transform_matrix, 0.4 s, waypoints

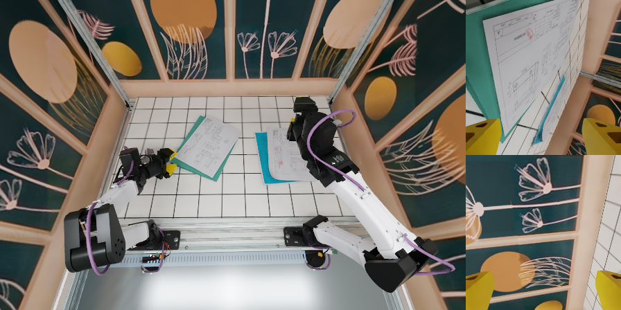R 339 -217 353, 98 -1 -20, -20 -2 -98, 73. L 304 240 102, 64 -61 -47, 44 -20 87, 60. Camera -106 -2 845, 50 -1 -87, -2 -100 0
right matrix: -0.006 -0.204 0.979 0.339 -1.000 -0.020 -0.010 -0.217 0.022 -0.979 -0.204 0.353; gripper: 0.073
left matrix: 0.626 0.445 0.640 0.304 0.767 -0.203 -0.609 0.240 -0.141 0.872 -0.469 0.102; gripper: 0.060

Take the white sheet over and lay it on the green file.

right matrix: -0.007 -0.202 0.979 0.339 -1.000 -0.020 -0.011 -0.217 0.022 -0.979 -0.202 0.353; gripper: 0.074
left matrix: 0.664 0.411 0.624 0.300 0.733 -0.196 -0.651 0.234 -0.145 0.890 -0.431 0.135; gripper: 0.066
